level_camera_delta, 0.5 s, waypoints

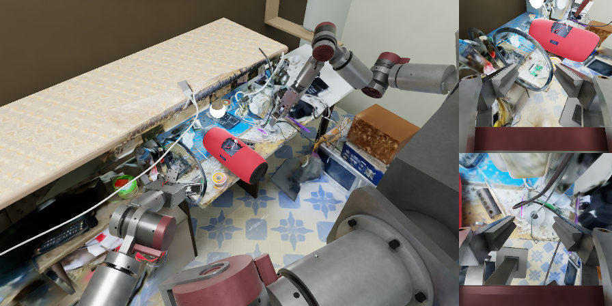R 187 759 882, -24 94 24, 67 -1 74, 63. L -130 716 554, 21 61 76, 96 -1 -26, 62. Camera 845, 0 73 68, 100 0 0

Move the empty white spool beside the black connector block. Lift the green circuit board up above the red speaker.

R492528509500507500499 L469559519511525496494
